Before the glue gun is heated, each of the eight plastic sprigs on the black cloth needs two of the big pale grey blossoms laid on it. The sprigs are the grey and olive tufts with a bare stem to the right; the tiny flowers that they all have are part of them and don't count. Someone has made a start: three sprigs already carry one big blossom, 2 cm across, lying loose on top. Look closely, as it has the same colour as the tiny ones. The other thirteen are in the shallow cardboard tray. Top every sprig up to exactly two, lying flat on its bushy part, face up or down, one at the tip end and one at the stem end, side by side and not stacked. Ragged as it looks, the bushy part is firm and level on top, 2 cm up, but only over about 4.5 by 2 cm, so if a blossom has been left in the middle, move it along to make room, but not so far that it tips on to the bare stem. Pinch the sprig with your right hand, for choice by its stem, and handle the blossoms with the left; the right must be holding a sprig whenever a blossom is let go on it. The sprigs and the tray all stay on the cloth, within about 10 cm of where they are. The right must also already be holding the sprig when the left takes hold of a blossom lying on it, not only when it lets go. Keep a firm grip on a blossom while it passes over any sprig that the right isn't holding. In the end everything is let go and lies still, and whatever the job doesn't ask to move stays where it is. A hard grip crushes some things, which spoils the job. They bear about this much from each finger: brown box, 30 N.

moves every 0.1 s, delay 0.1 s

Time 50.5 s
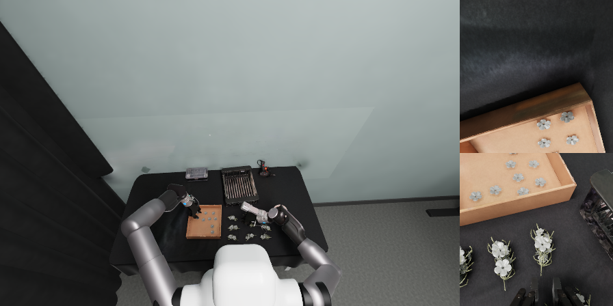C550 R513808377430567525534500594015e606757295 L448805381525597491533500594030e408697323

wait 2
R497505501 L497512501500501500505
R494510502 L492522502500501500505
R494513501 L491530502
R494512501 L492532502
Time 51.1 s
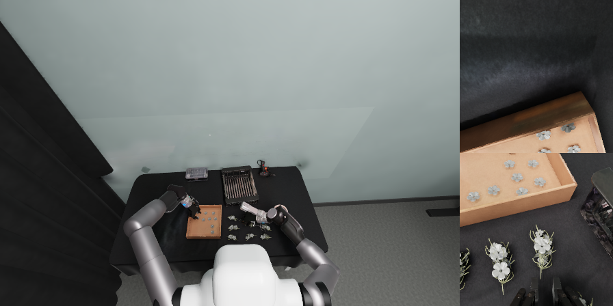C550 R512811377430567525534500594015e605758295 L446811382525597491534500594034e409701324

R496511501 L496525500
R496511500 L498517499
R498510500 L500509500
R498510500 L500505500
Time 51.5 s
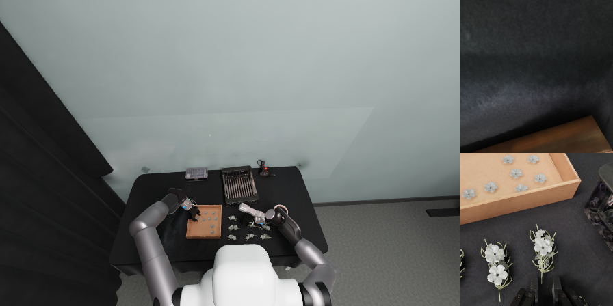C550 R510815378430567525534500594015e603759296 L445818382525597491534500594034e411706325

R499509500 L500503500500500500494
R499509499 L500503500500500500494
R499505499 L500503499500500501488
R500503498 L499503498500500501488
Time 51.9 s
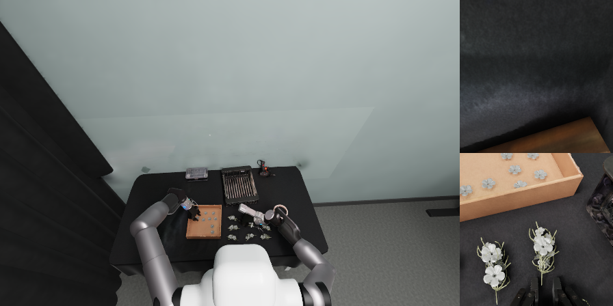C550 R510817378430567525534500594015e602760296 L446819383525597492534499594026e412707326

R500502499 L499502497499500501488
R500502499 L499501497499500500489
R500502499 L500493498500500500490
R500502499 L501484499500500500494
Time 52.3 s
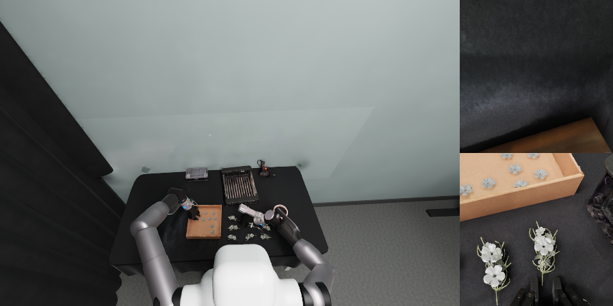C550 R510818378430567525534500594015e602760296 L445819381524597491534500594019e411706325

R500501499500500500494 L506476501500500500494
R500501499500500500494 L510475504501499500494
R500500499500500500492 L512479504501500499504
R500500500500500500493 L510482503
